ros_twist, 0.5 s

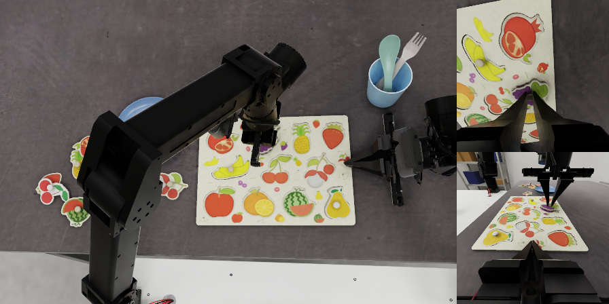R 266 -110 13, -3 93 -37, 100 3 0, 0. L 319 51 28, 1 0 -100, 99 -13 1, 11. Camera -3 1 842, 33 14 -93, 4 -99 -13

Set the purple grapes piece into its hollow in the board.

right_twist: {linear: {x: 0.000, y: 0.000, z: 0.000}, angular: {x: 0.00, y: -0.02, z: 0.00}}
right_gripper: {position: 0.000}
left_twist: {linear: {x: -0.004, y: -0.002, z: -0.009}, angular: {x: 0.00, y: 0.00, z: -0.05}}
left_gripper: {position: 0.000}
